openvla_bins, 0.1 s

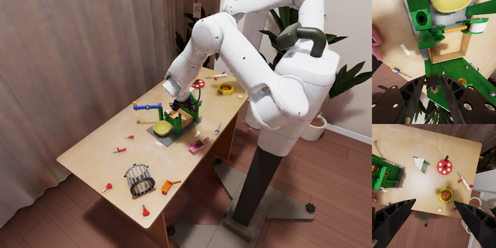R 199 -394 1228, -15 64 75, 43 -64 63, 87. L 27 -85 1137, 27 34 90, -61 -66 43, 37. Camera 856, 0 -72 -69

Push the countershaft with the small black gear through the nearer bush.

128 128 128 128 128 128 253 129 128 129 128 128 128 0
